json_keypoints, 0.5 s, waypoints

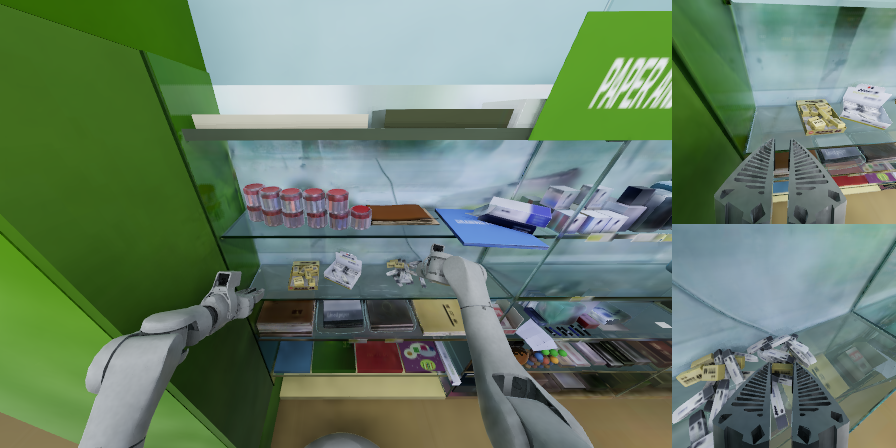R 676 -383 32, 65 -32 -69, -44 -90 0, 37. L 521 302 98, 81 -8 -59, -10 -99 0, 25. Base. Camera 58 25 638, 87 0 -50, -1 -100 0
{"right": {"points": [598.0, -344.4, 115.5, 688.3, -356.8, 32.4, 663.2, -408.2, 32.5]}, "left": {"points": [424.7, 311.9, 168.3, 519.0, 279.8, 97.8, 523.6, 324.2, 97.9]}, "base": [0.0, 0.0, 0.000]}

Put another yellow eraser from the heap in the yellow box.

{"right": {"points": [581.6, -319.2, 143.5, 677.2, -334.6, 69.0, 659.0, -377.3, 68.9]}, "left": {"points": [424.6, 311.8, 168.3, 518.9, 279.8, 97.6, 523.4, 324.6, 97.8]}}
